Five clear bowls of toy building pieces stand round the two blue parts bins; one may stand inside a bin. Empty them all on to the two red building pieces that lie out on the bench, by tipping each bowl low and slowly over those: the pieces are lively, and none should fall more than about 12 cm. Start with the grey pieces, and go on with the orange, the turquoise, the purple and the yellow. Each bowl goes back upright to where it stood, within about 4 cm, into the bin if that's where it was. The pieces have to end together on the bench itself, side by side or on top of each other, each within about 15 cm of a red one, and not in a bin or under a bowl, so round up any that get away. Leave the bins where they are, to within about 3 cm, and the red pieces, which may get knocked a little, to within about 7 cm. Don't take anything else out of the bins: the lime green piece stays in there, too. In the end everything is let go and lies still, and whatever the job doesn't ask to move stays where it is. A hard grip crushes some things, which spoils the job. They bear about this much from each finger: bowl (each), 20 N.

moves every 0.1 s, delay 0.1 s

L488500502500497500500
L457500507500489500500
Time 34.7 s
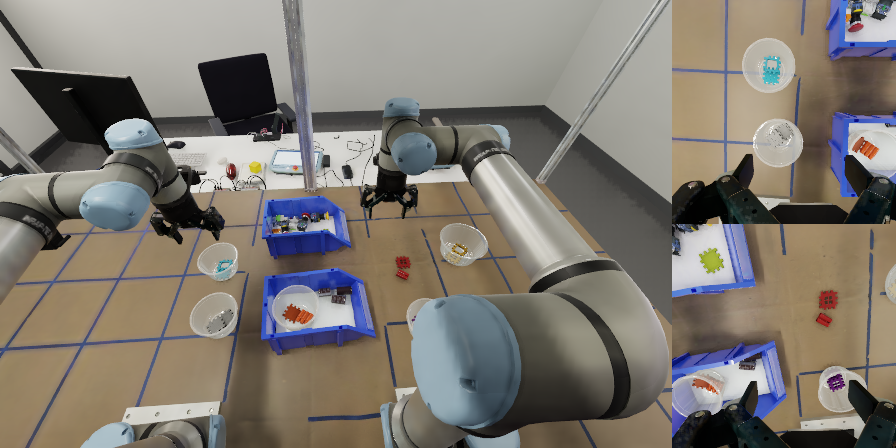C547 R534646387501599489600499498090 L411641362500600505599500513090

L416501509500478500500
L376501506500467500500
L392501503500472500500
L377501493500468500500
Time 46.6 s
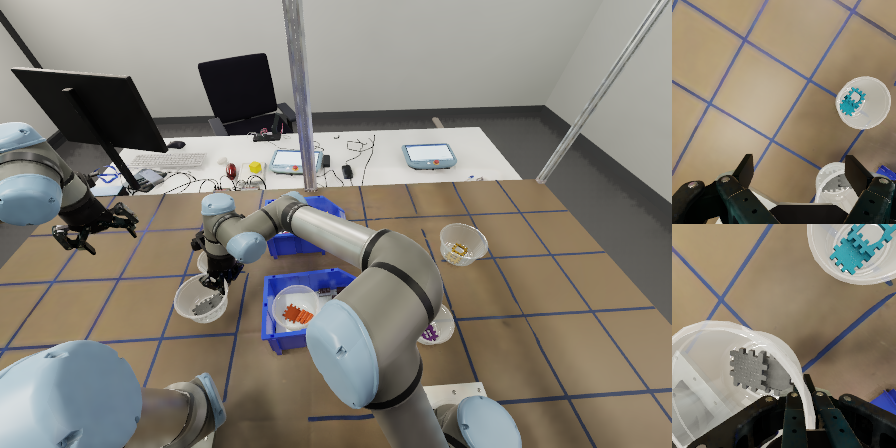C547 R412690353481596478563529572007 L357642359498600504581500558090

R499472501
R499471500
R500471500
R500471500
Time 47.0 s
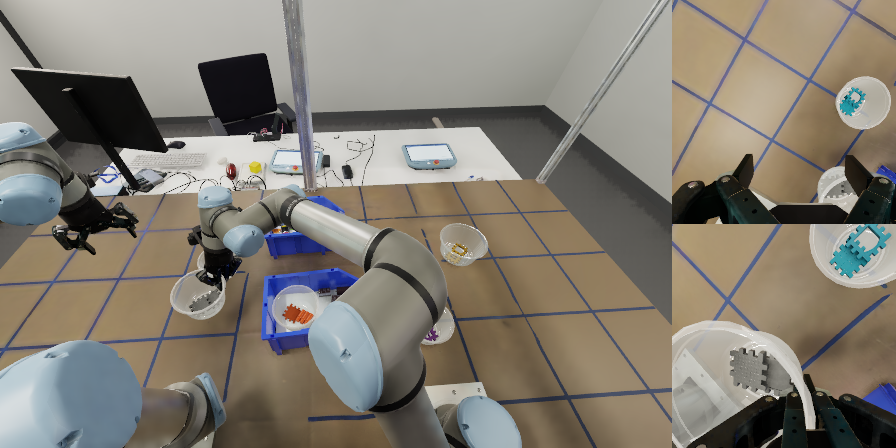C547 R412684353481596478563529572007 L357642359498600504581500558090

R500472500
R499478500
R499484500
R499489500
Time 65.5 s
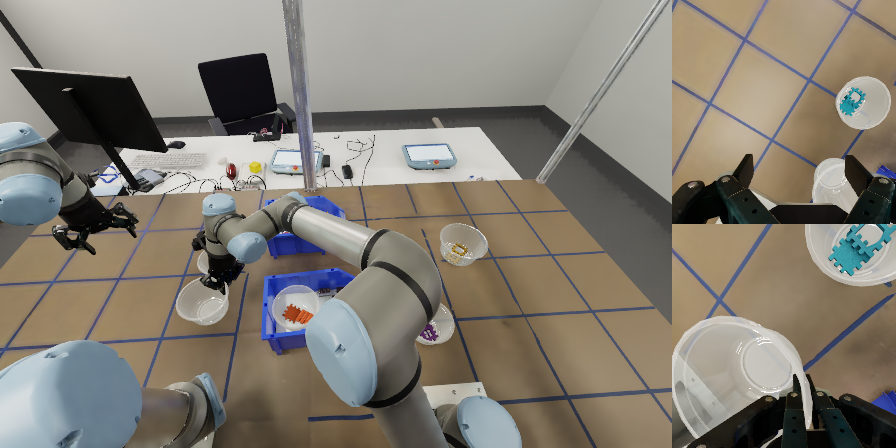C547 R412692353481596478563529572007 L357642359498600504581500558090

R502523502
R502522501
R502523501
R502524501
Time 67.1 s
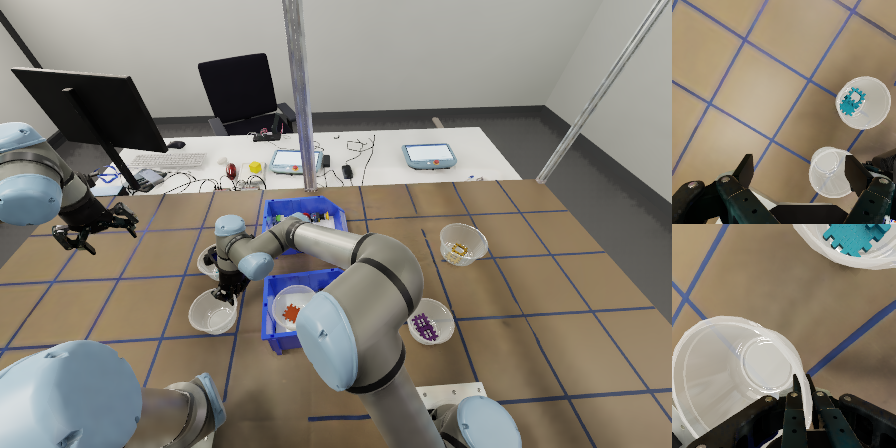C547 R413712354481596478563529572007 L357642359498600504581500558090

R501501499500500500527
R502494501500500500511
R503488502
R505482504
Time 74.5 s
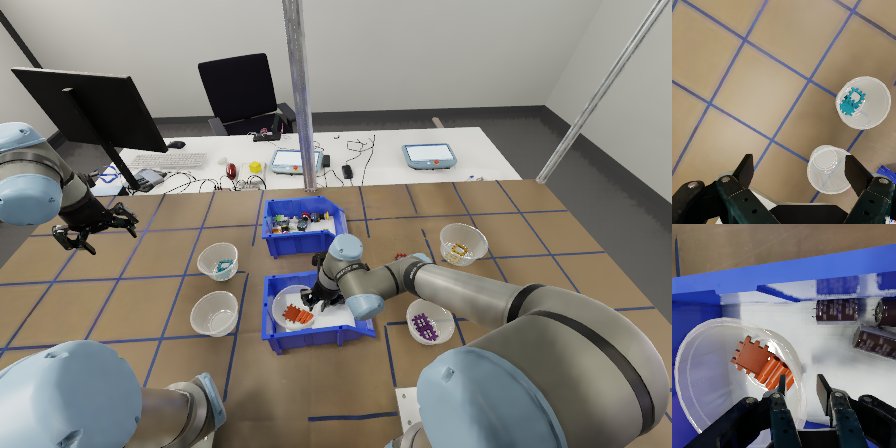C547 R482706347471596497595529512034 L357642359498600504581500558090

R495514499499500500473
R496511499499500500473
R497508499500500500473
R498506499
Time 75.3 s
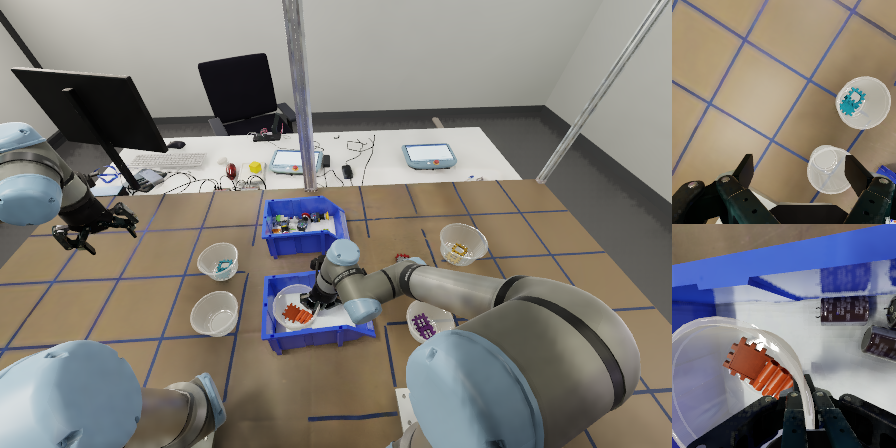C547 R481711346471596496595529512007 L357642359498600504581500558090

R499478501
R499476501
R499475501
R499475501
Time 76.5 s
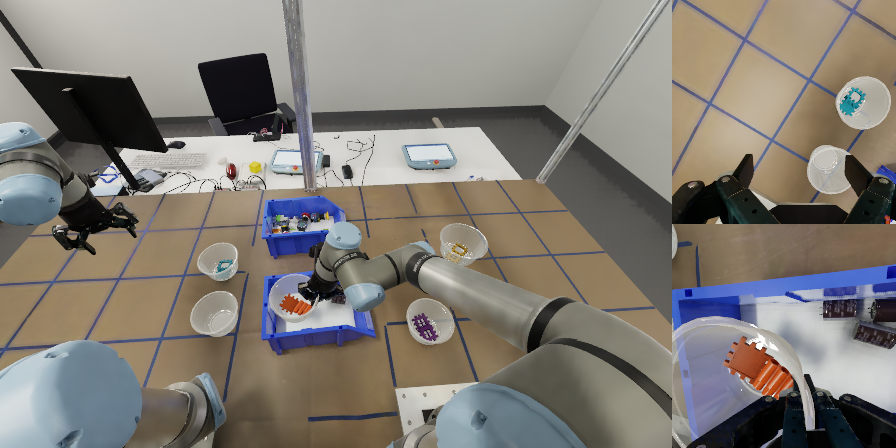C547 R481695346472596496595529512007 L357642359498600504581500558090

R499473500
R499473500
R499473500
R499474500
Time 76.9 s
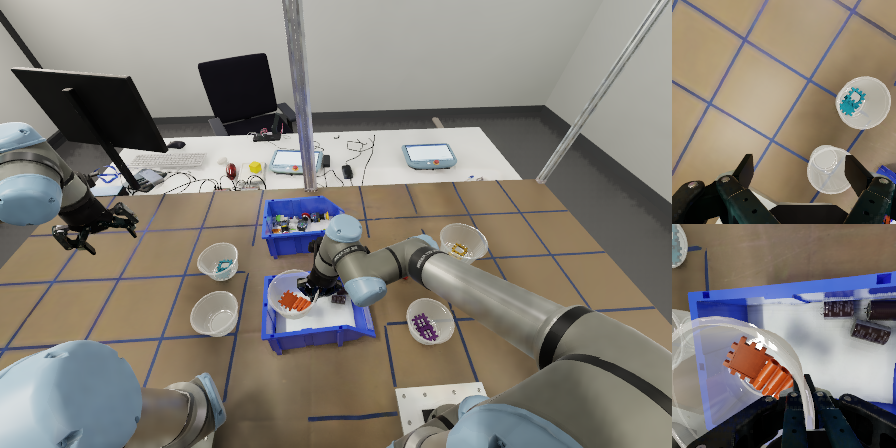C547 R481688346472596496595529512007 L357642359498600504581500558090

R498474501
R498474501
R498474501
R499473500
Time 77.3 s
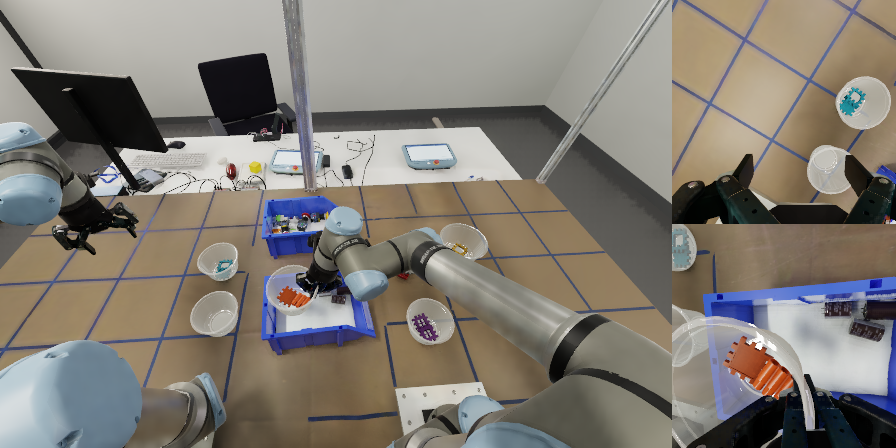C547 R481683346472596496595529512007 L357642359498600504581500558090

R499473500
R499473500
R499480500
R499486500
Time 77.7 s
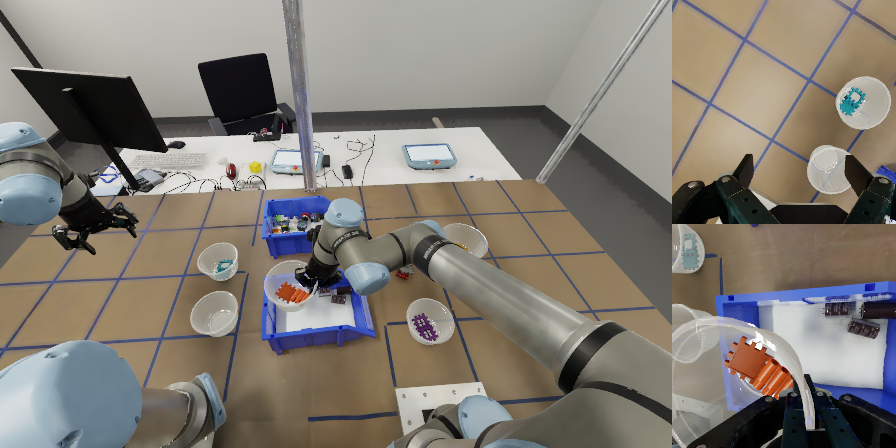C547 R481677346472596496595529512007 L357642359498600504581500558090

R499491500
R499495500
R499497501
R499498501
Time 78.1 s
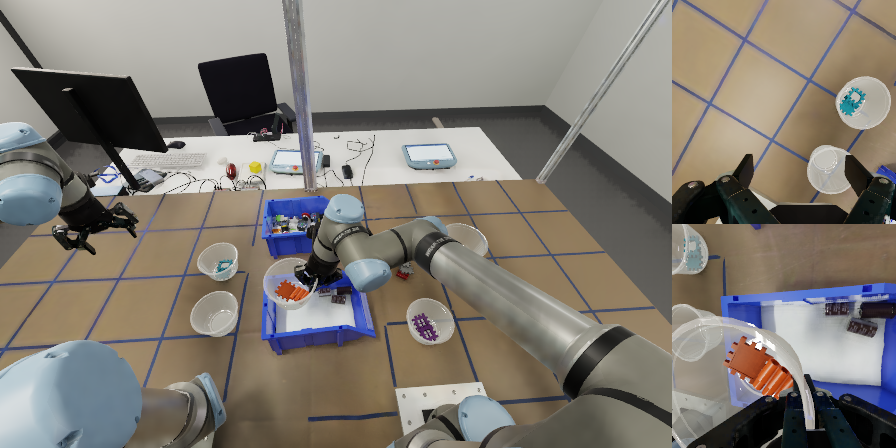C547 R481674346472596496595529512007 L357642359498600504581500558090

hold
hold
hold
hold
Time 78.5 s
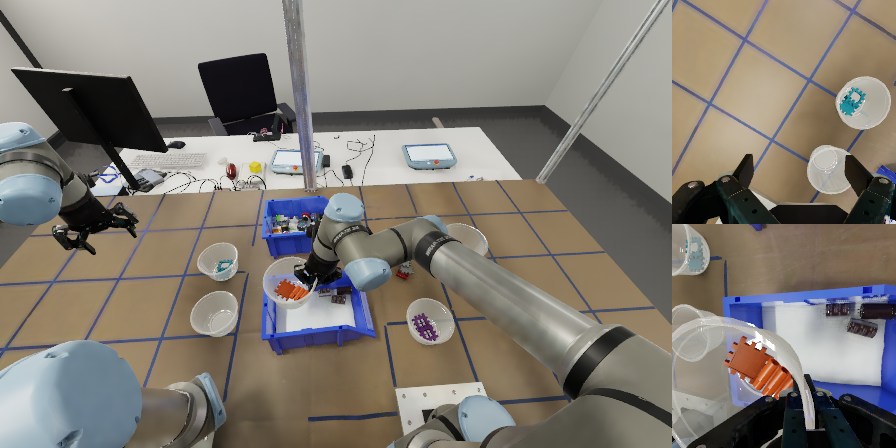C547 R481674347471596496595529512007 L357642359498600504581500558090

hold
R509500507499504499500
R534497525497516495500
R574493549494534490500
R620486568491553484500
R607487558492547486500
R639481558490558483500
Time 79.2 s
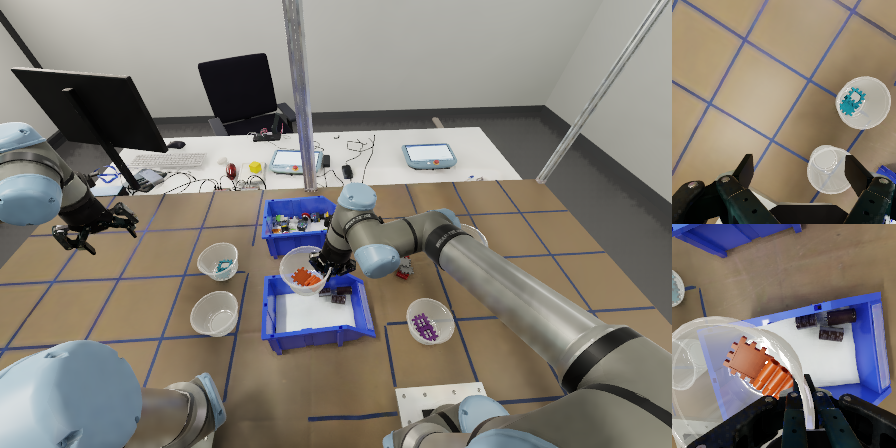C547 R495672357478597498597522489007 L357642359498600504581500558090

R607485539492544487500
R636479535490555484500
R605484523492542488500
R630478516491552485500
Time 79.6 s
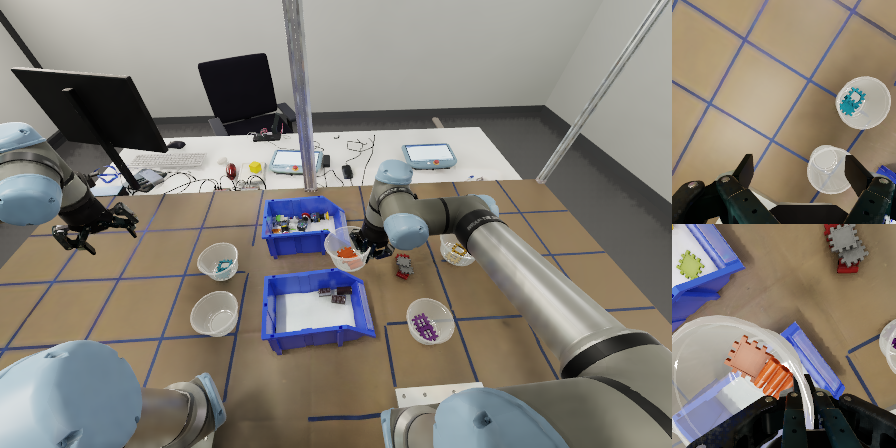C547 R524668369489599498585508448007 L357642359498600504581500558090

R599482508493540489500
R615478500492547487500
R614477491491546487500
R600479488492541488500
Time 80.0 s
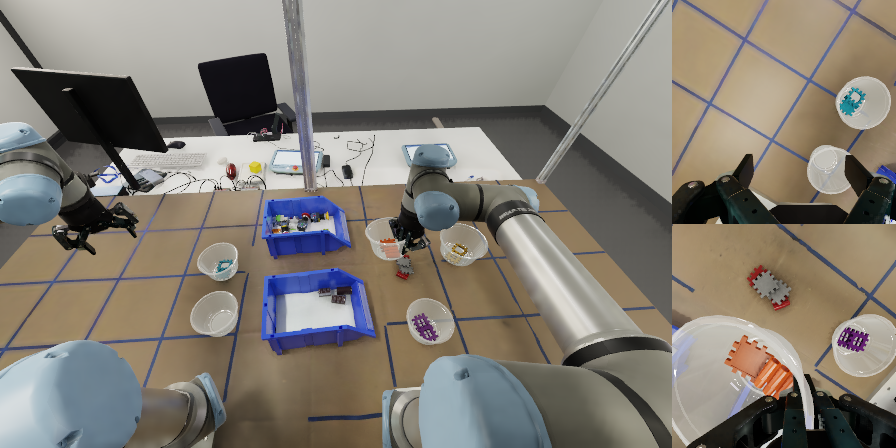C547 R551664372498600493560496420007 L357642359498600504581500558090

R573484489494530491500
R545489491496519494500
R524494495498510497500
R512496497499505499500
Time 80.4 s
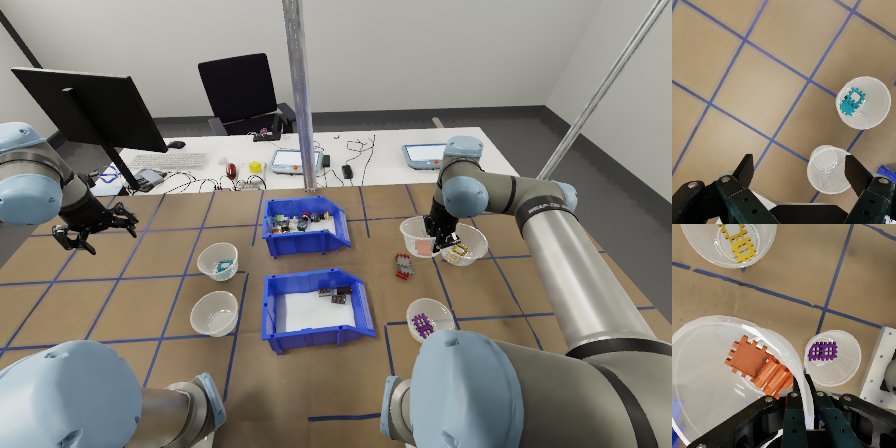C547 R570660370504599488535487407007 L357642359498600504581500558090

R506498498
R504499499
R502499499
hold
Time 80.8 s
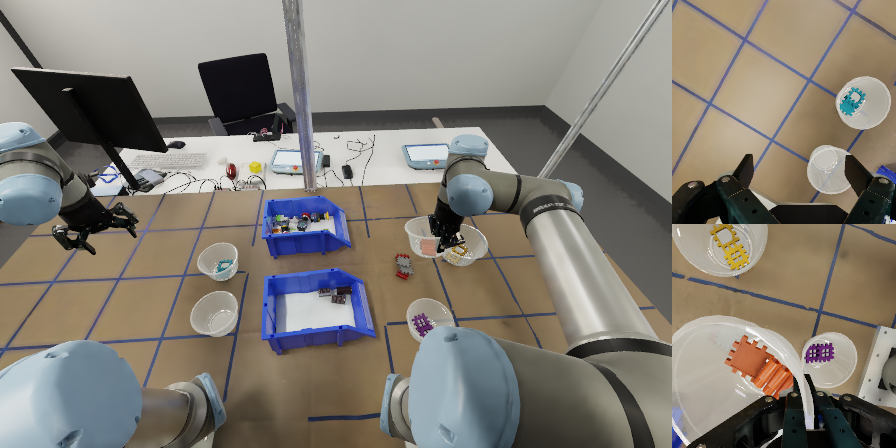C547 R572659369504599487532486406007 L357642359498600504581500558090

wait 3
R499503501496500498500
R499505501492500497500
R499510501484500494500
R499514502478500493500
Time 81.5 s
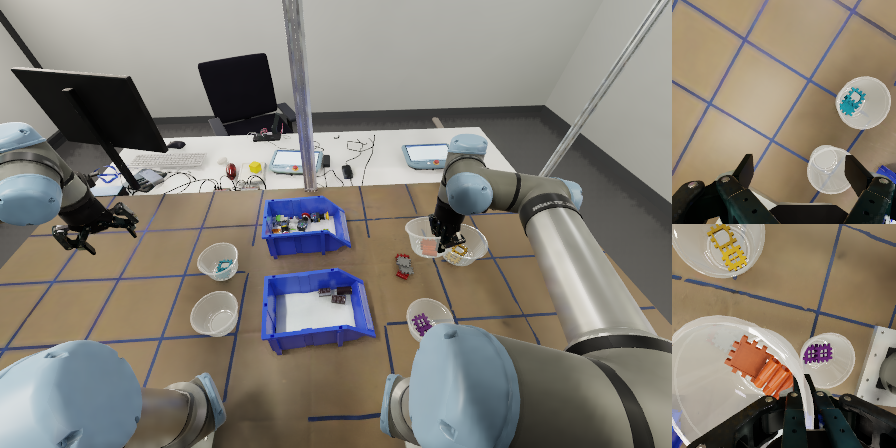C547 R573659369505599484531483406007 L357642359498600504581500558090

R499517503473499491500
R498520504471499491500
R498516503477499492500
R498517504478500492500
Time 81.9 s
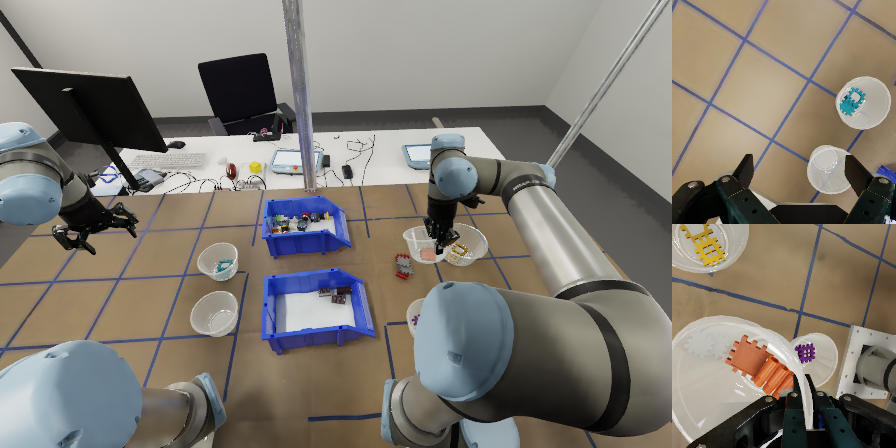C547 R572663370512593465530463412007 L357642359498600504581500558090

R498518504478500493500
R498517505480500493500
R498519505479500493500
R498520506479500493500
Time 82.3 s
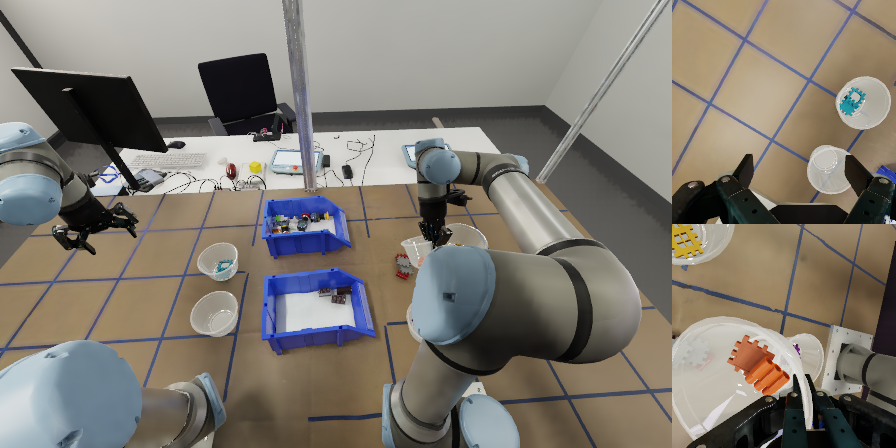C547 R572667371517584449527446420007 L357642359498600504581500558090

R498521506479500493500
R497522507480500494500
R497522507480500494500
R497523507481500494500
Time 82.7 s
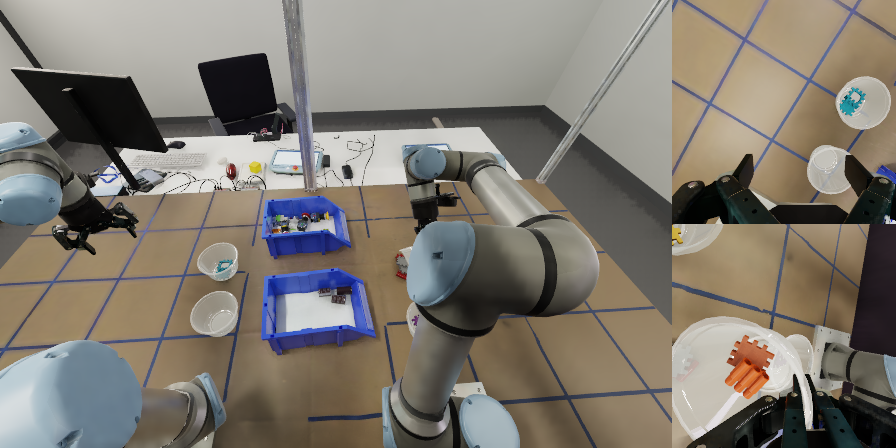C547 R572671372522573435523432431007 L357642359498600504581500558090

R497520506483499495500
R498520506484499495500
R497520506484499495500
R497521507484500495500
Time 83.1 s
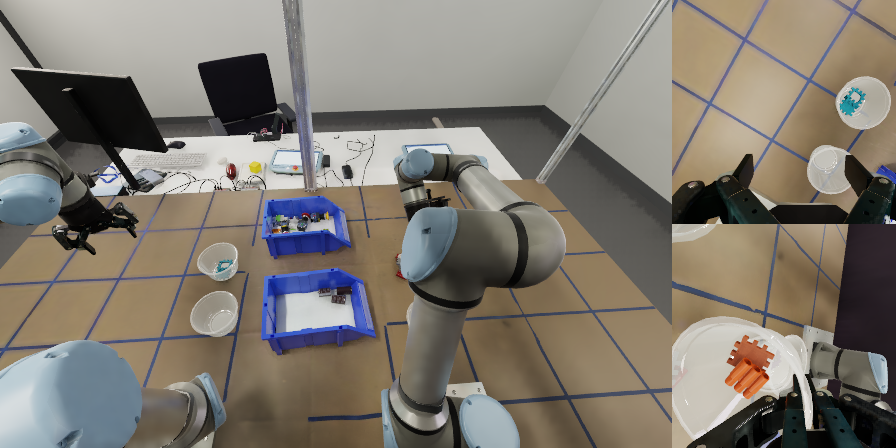C547 R571676374525562426520421441007 L357642359498600504581500558090

R497521507485500495500
R497521508483500494500
R497520509480500493500
R497516508483500494500
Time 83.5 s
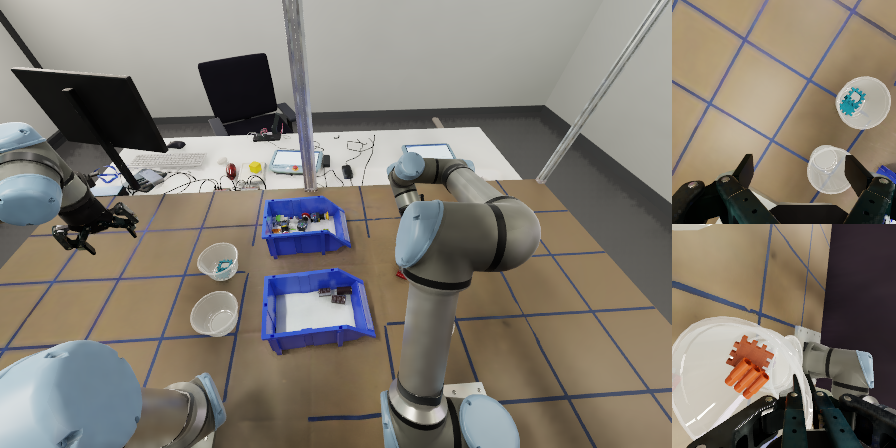C547 R571681376528550418516414452007 L357642359498600504581500558090

R497510509482500494500
R496505509482500494500
R496501509482500494500
R496499509482500494500
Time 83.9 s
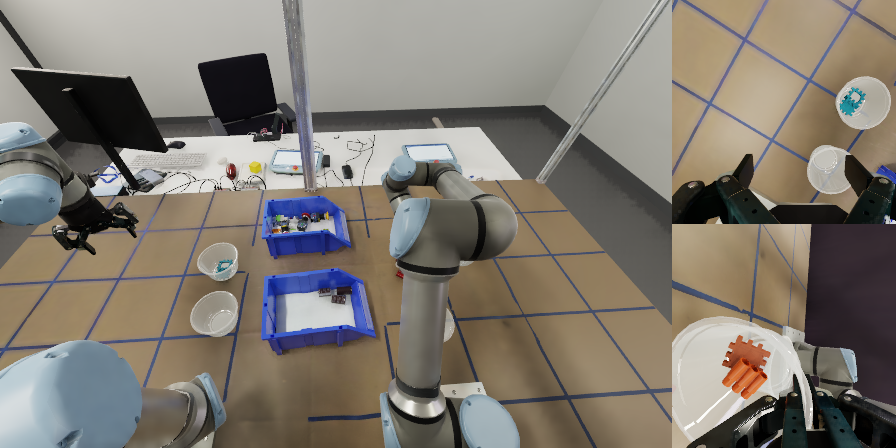C547 R570684378530536412511407466007 L357642359498600504581500558090

R496499509482500494500
R496499510482500495500
R496500510483499495500
R496500510483499495500
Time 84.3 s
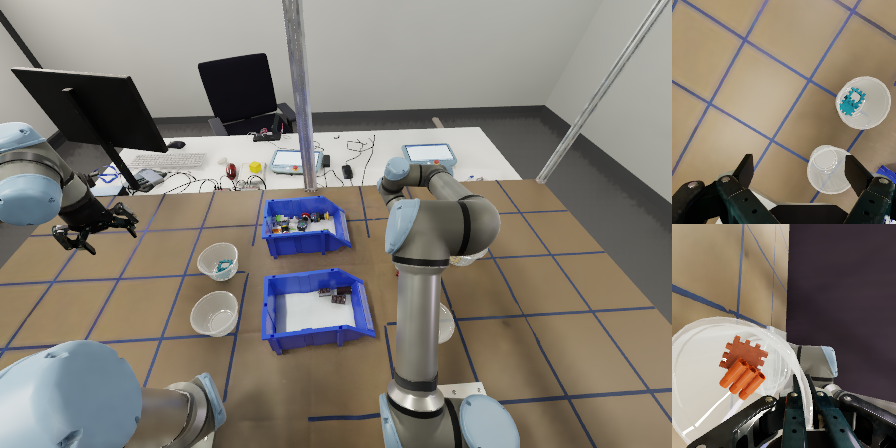C547 R569683380531521407507402480007 L357642359498600504581500558090

R497501510483499495500
R497501509483500494500
R497501509483500494500
R496501510483500494500
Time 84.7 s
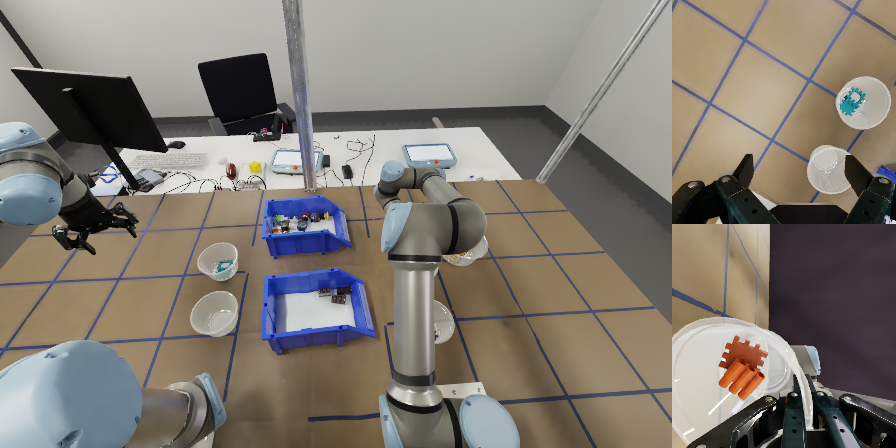C547 R568683382532507406502400494007 L357642359498600504581500558090

R496497510482500494500
R495494511481500494500
R495492511481500494500
R495491511481500494500
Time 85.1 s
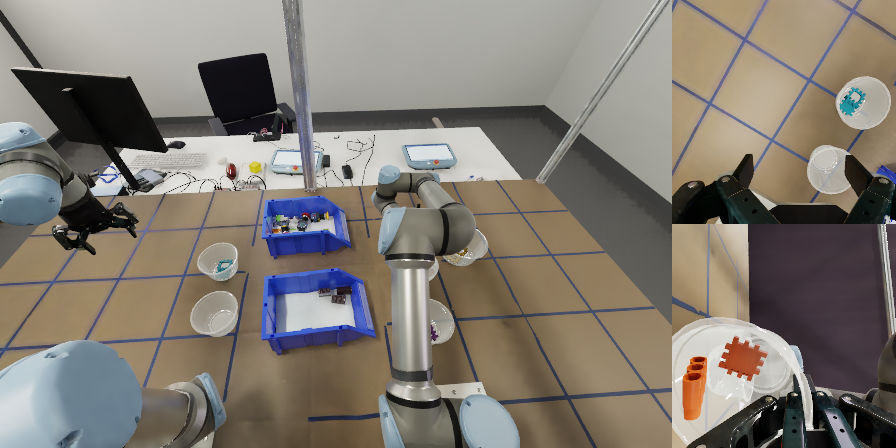C547 R568682385532491406497400508007 L357642359498600504581500558090

R496487508486500495500
R497484506490500497500
R498482501497500499500
R499480498503500501500
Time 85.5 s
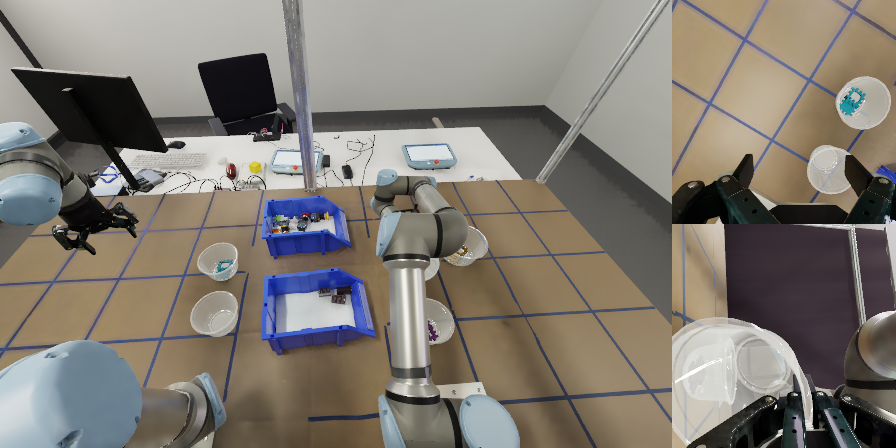C547 R567679387531478408493402521007 L357642359498600504581500558090

R500480496507500502500
R501479492513500504500
R503481489517500506500
R503485489517500506500
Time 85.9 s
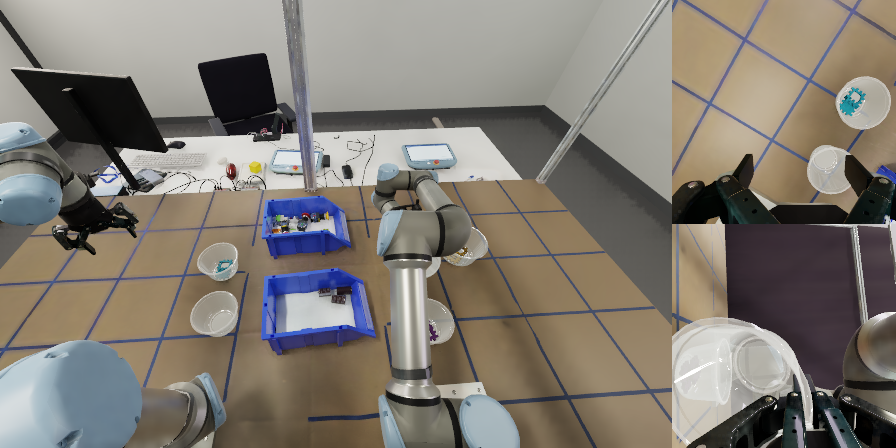C547 R567674386532483407495401516007 L357642359498600504581500558090

R504486487520500507500
R504487486523500508500
R504490488519500506500
R504490487522500507500
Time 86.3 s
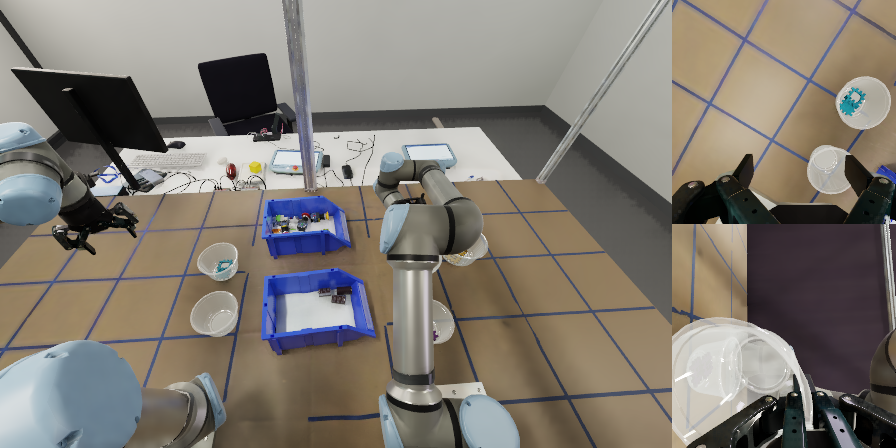C547 R568670383532501405500400499007 L357642359498600504581500558090

R505491487523500508500
R505492485526500509500
R505494484529500510500
R505494484530500510500
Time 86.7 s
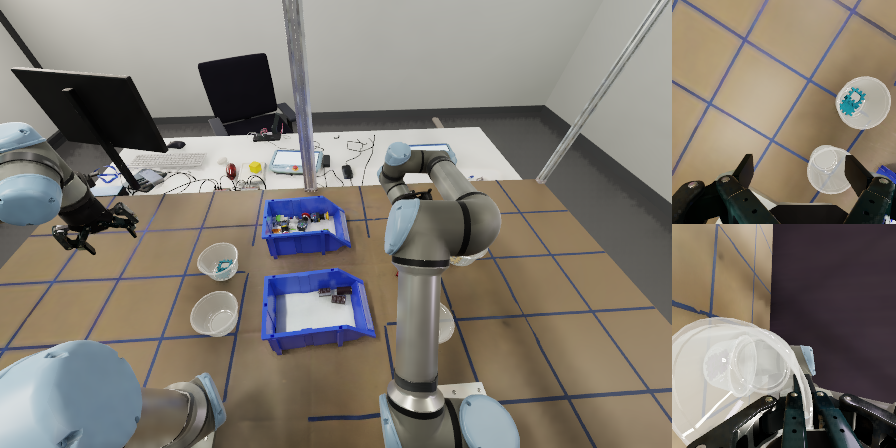C547 R569668380531521407507402480007 L357642359498600504581500558090

R505494484531500510500
R505491485530500510500
R504488486529500510500
R503489489524500508500
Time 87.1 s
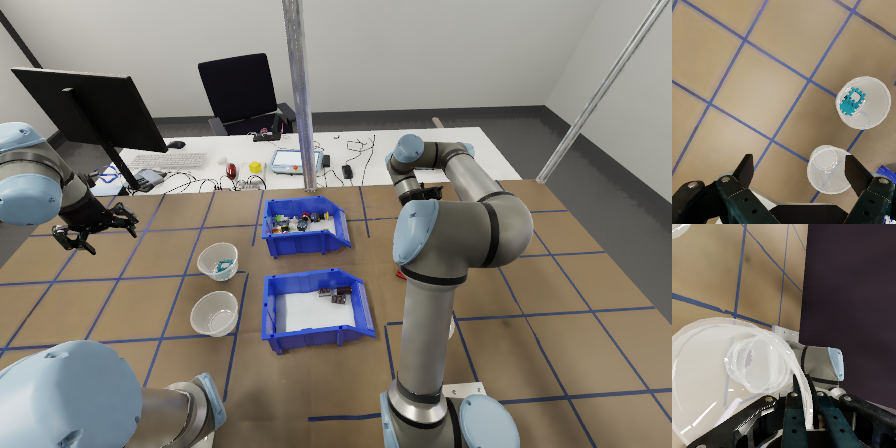C547 R570666376528546416515411456007 L357642359498600504581500558090

R503488489524500508500
R503487489525500508500
R503487489527500509500
R503487489529500510500
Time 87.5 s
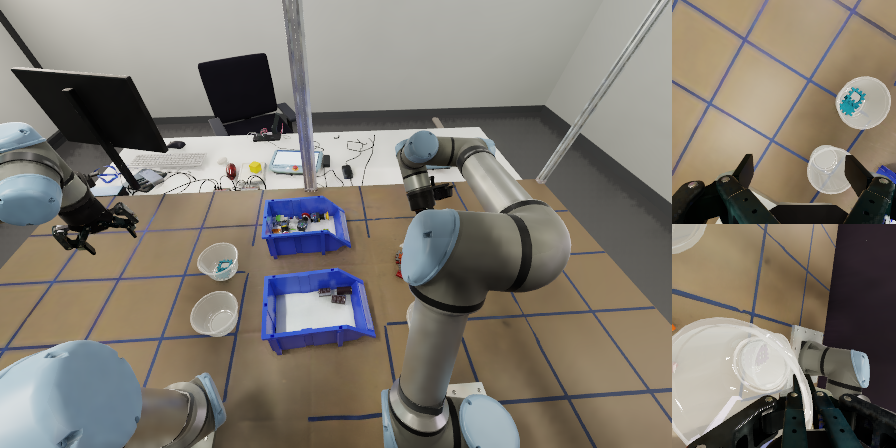C547 R571663374524565428521424439007 L357642359498600504581500558090

R503489490530500510500
R502491491531500510500
R502494493527500509500
R501496495523500507500
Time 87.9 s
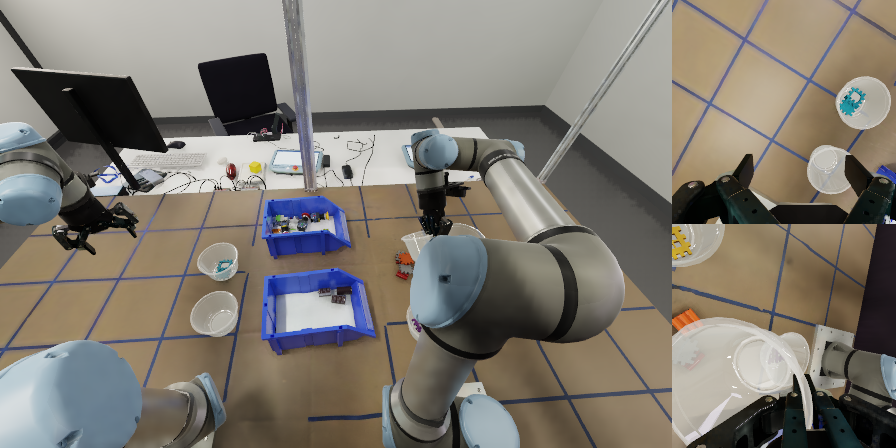C547 R572660371518582446526443422007 L357642359498600504581500558090

R501497496520500506500
R500498497517500505500
R500499497513500504500
R500500498515500505500
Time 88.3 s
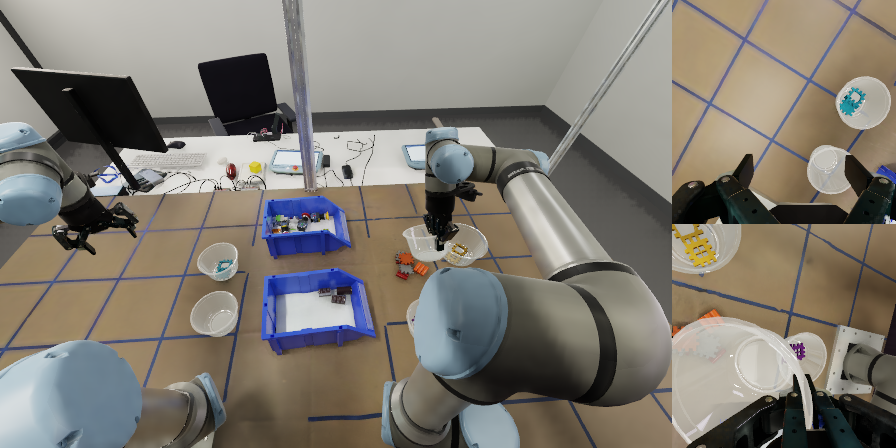C547 R572659370513591462529460413007 L357642359498600504581500558090

R500501498518499506500
R500501498517499506500
R500502499518499506500
R500502499517500506500
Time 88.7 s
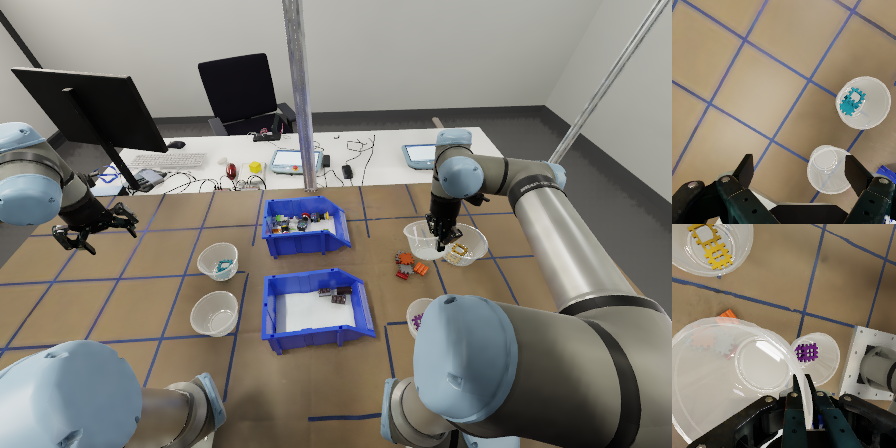C547 R573658370509596475531473409007 L357642359498600504581500558090

R500502499513500505500
R500502499509500503500
R500502500505500502500
hold
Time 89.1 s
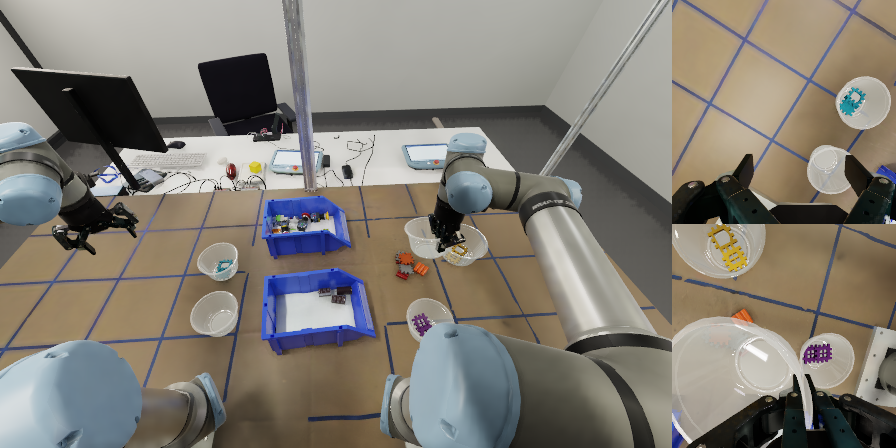C547 R573659369505599486532485406007 L357642359498600504581500558090

hold
hold
hold
hold
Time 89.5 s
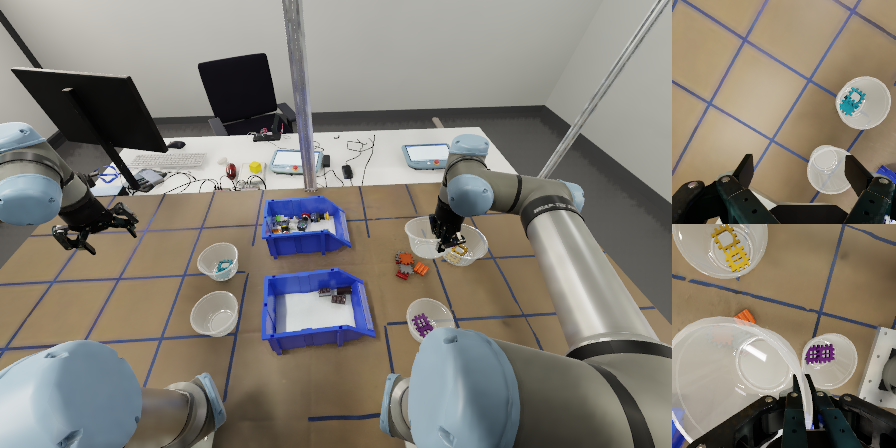C547 R573659370504599488532487406007 L357642359498600504581500558090

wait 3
R489502502500496501500
R462508507503484504500
R420517511506467509500
R373526508510448514500
R388523505508455513500
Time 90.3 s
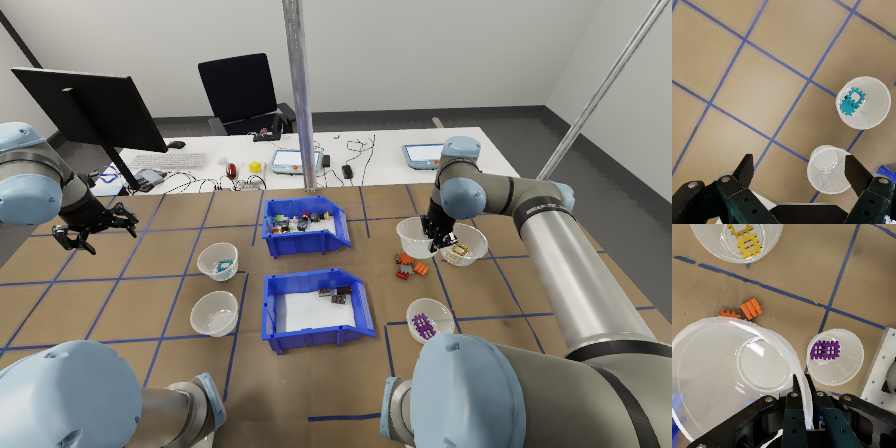C547 R564661371502599490543490410007 L357642359498600504581500558090

R357526492510443516500
R391519490508457512500
R364521473510445516500
R396516475508458512500
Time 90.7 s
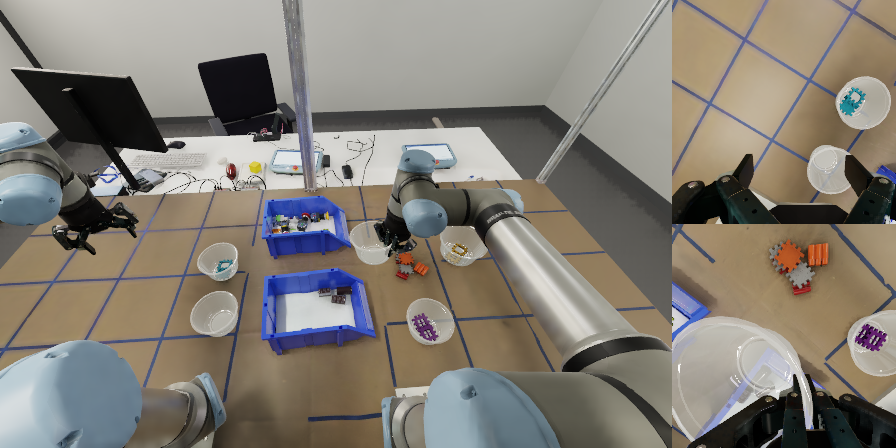C547 R534667371493600497577504436007 L357642359498600504581500558090

R373518456509447515500
R404513463507460511500
R391514447508453514500
R394513439508453514500
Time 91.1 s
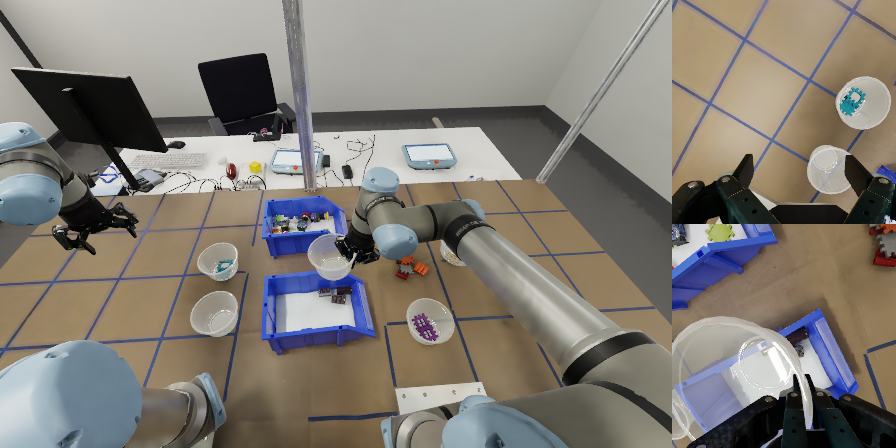C547 R506671363482598499594517472007 L357642359498600504581500558090

R408511442507458513500
R433508455505469509500
R459505470503481506500
R478503483502490503500
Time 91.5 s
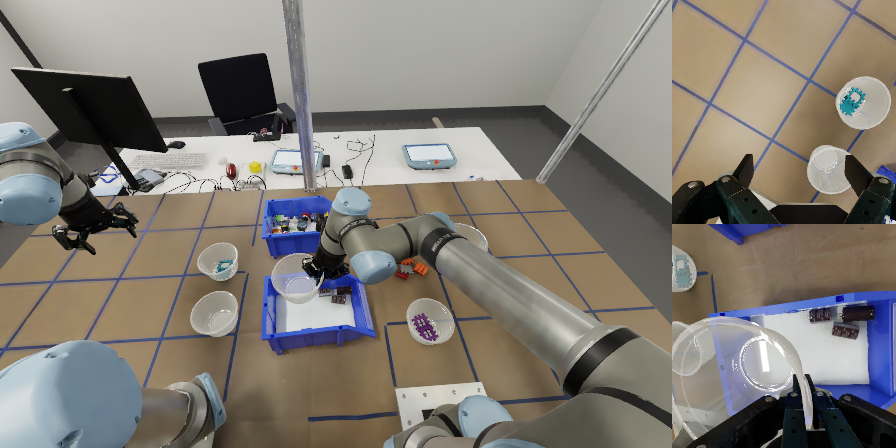C547 R485673350473596497596527506007 L357642359498600504581500558090

R490501492501495501500
R495501496
R498501498
hold
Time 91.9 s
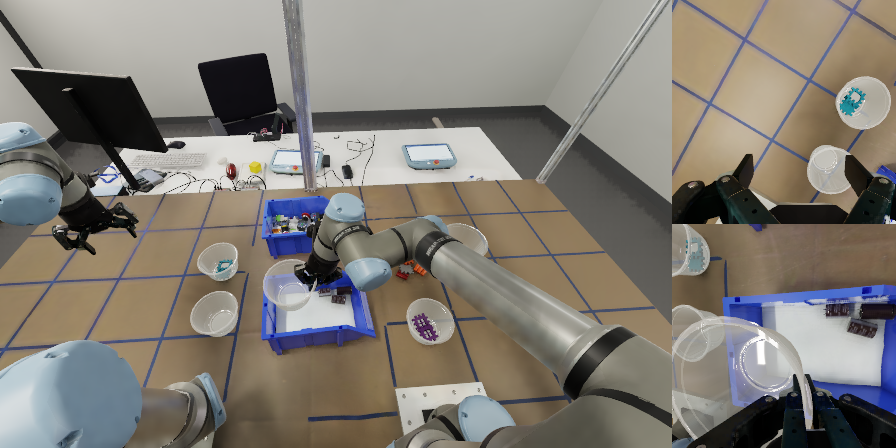C547 R481674347471596496595529512007 L357642359498600504581500558090

hold
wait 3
R501506501
R501511501
R501517501
